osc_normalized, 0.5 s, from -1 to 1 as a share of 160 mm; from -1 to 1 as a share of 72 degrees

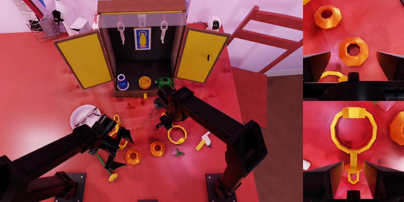R 266 -113 60, -1 0 -100, -52 86 1, 36. L 135 74 48, -19 -62 -76, -95 30 0, 87. Camera -5 -4 861, 43 -2 -90, 0 -100 2

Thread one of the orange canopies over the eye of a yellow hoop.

[-0.003, -0.005, -0.136, -0.007, 0.002, 0.001, 0.20, -0.018, -0.058, -0.118, 0.000, 0.000, 0.000, -0.99]
